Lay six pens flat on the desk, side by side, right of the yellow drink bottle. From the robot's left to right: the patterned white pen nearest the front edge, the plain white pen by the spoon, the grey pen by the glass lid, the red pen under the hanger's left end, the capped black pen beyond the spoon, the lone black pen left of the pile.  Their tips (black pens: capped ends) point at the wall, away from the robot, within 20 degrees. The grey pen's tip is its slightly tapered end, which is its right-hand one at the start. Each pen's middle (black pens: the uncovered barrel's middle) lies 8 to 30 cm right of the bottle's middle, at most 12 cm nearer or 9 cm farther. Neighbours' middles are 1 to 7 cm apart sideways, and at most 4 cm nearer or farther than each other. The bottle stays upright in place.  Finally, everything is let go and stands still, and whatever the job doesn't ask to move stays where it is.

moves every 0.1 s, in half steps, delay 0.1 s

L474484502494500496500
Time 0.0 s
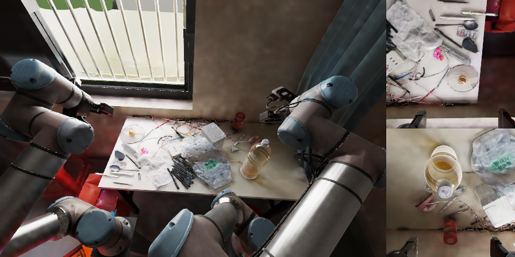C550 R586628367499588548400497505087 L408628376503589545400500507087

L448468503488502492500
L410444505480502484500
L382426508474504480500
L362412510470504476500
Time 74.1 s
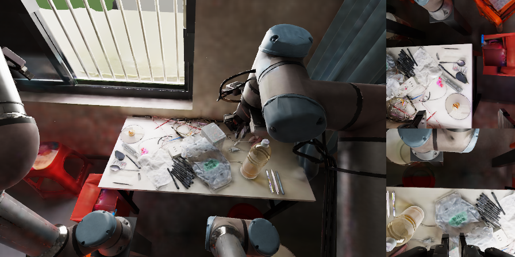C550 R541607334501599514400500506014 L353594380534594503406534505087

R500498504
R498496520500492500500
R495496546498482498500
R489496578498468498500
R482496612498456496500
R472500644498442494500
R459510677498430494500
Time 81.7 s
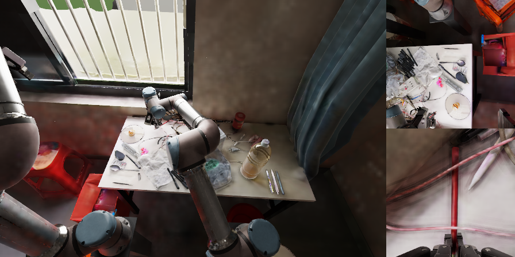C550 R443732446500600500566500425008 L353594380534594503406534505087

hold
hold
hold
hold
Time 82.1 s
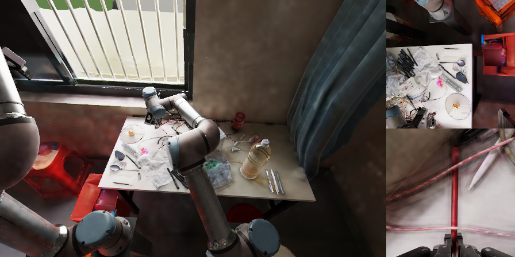C550 R443732446500600499566500425008 L353594380534594503406534505087

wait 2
R496500496
R490500492
R486500488
R482500486502502500492
R480500484
R480500484
R478500480500502500492
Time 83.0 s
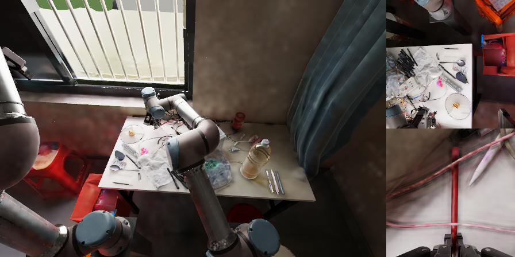C550 R442732445500600500566500425008 L353594380534594503406534505087

R478500480
R478500480
R478500480500504500492
R478500482
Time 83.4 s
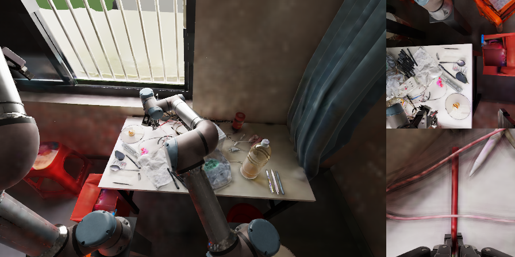C550 R439732443500600500565500424008 L353594380534594503406534505087

R478500482
R478500482
R478500480
R500500500
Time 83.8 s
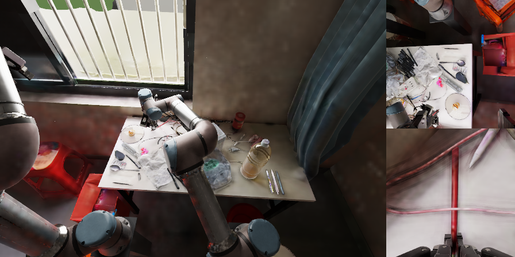C550 R438732442500600500564500423008 L353594380534594503406534505087

hold
R504490502
R508488506
R508488506
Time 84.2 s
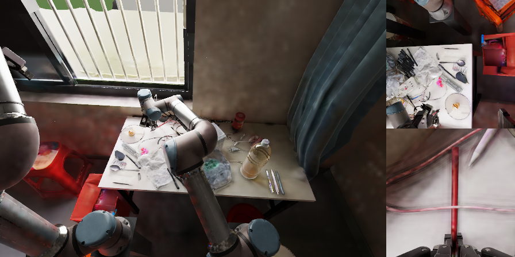C550 R437732441500600500564500423008 L353594380534594503406534505087

R506488506
R502490504
R500490504
R500490502
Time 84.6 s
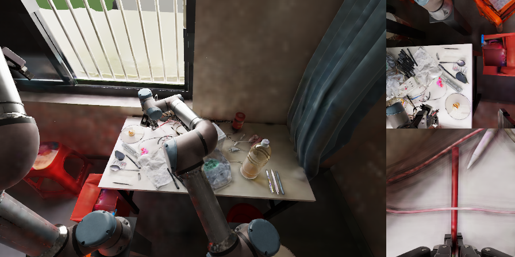C550 R438732442500600500564500423008 L353594380534594503406534505087

R498490502
R492490496
R484492492
R480492488
R476492484
R478492484
R478492484
R478492484502502500492
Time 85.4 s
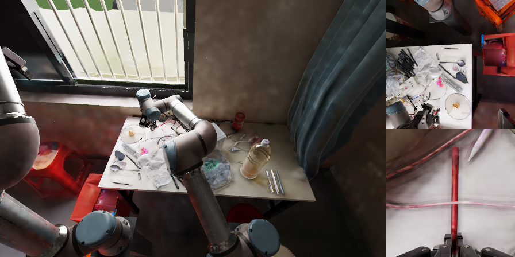C550 R436732440500600500564500423008 L353594380534594503406534505087

R478492484
R478492484
R478492484502504500492
R480492486500510500492
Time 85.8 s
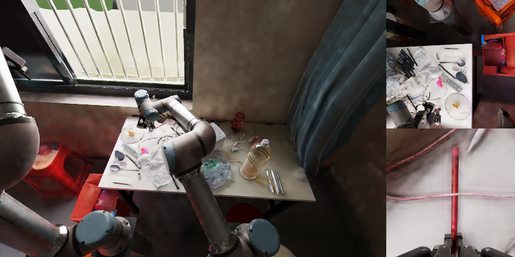C550 R433732438500600500563500423008 L353594380534594503406534505087

R482492486500518500492
R486492490500528500492
R488494492502538500492
R492496496502546500492
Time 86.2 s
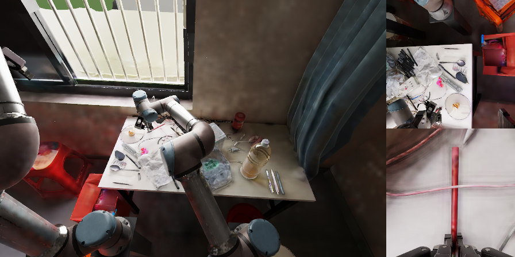C550 R432731436500600500558500419008 L353594380534594503406534505087

R494496498502550500492
R496496498502556500492
R498496500502560500492
R498494500502564502492
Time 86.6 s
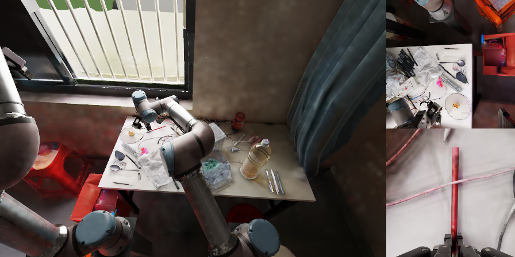C550 R431731436500600500540500408008 L353594380534594503406534505087

R498494500502566502492
R498492500502566502492
R498488500502566500492
R494480498500558508492
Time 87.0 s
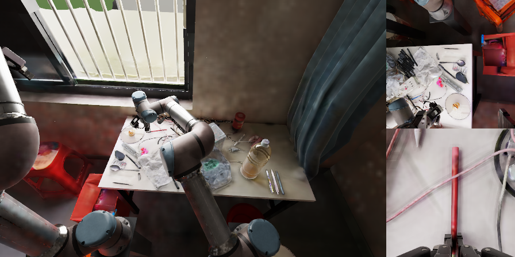C550 R431731436500600500514500401008 L353594380534594503406534505087

R488474494500550516492
R472464492500538524492
R456456495502530528492
R444446493502520524492
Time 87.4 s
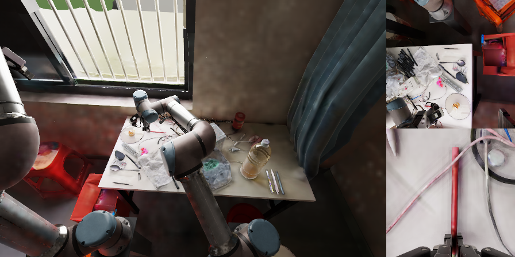C550 R429729435495600501493500400008 L353594380534594503406534505087

R436438493502512522492
R450430493502506512492
R464424495502502504492
R486406492500502496492
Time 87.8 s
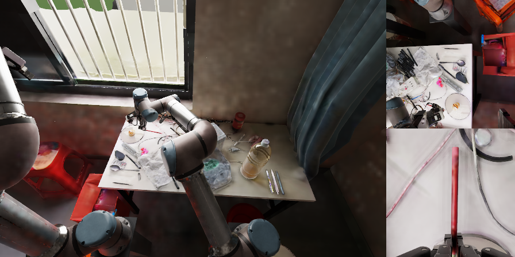C550 R423724435487599502486500401008 L353594380534594503406534505087

R504392490500500492492
R526374482500500486492
R544362473500500484492
R557368465500500482492
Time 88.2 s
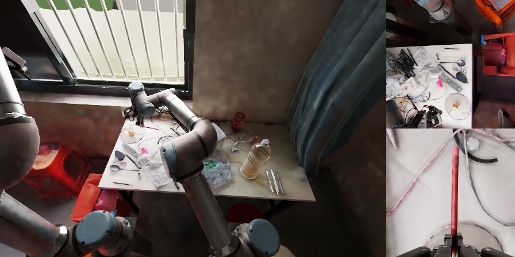C550 R423712433490599501486500401008 L353594380534594503406534505087

R567376459498500482492
R565398461500500484492
R561418463498500486492
R546446473500500490492
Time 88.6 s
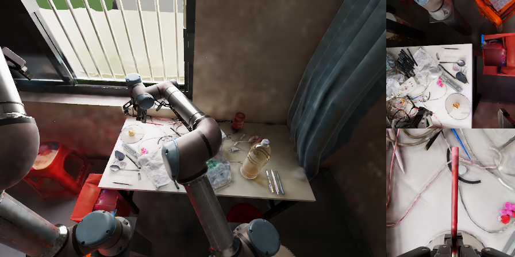C550 R430698429497600501486500401008 L353594380534594503406534505087

R530464484
R516478490
R508486494
R504490496
